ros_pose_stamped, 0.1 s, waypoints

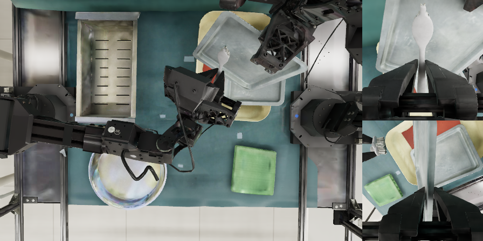R 149 -155 400, 1 15 -99, 87 -50 -6, 10. L 92 -74 349, 73 -49 -48, -42 -87 25, 6. Camera 3 -3 859, -2 1 -100, 2 -100 -1
right_pose: {position: {x: 0.1491, y: -0.1551, z: 0.4003}, orientation: {x: -0.863, y: -0.499, z: -0.045, w: 0.063}}
right_gripper: {position: 0.0098}
left_pose: {position: {x: 0.0917, y: -0.0737, z: 0.3494}, orientation: {x: 0.850, y: -0.131, z: 0.462, w: 0.216}}
left_gripper: {position: 0.0063}

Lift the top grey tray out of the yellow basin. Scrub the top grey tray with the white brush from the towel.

right_pose: {position: {x: 0.1614, y: -0.1664, z: 0.3927}, orientation: {x: -0.836, y: -0.539, z: -0.033, w: 0.095}}
right_gripper: {position: 0.0000}
left_pose: {position: {x: -0.0150, y: -0.0654, z: 0.2771}, orientation: {x: 0.792, y: -0.493, z: 0.359, w: 0.023}}
left_gripper: {position: 0.0000}
